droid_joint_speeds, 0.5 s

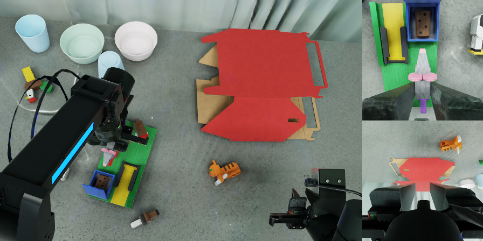R joints -11 56 33 -20 -7 -7, 295 -288 211, 70 -1 -71, 1 100 -1, 25. L joints -19 139 114 -64 0 -2, 441 98 83, -1 -1 -100, 30 95 -1, 20. Camera 168 6 853, 40 -9 -91, -2 -100 8

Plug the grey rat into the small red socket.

[0.00, 0.00, 0.00, 0.00, 0.00, 0.00, 0.68, 0.00, -0.01, -0.06, 0.07, 0.00, 0.00, 0.90]
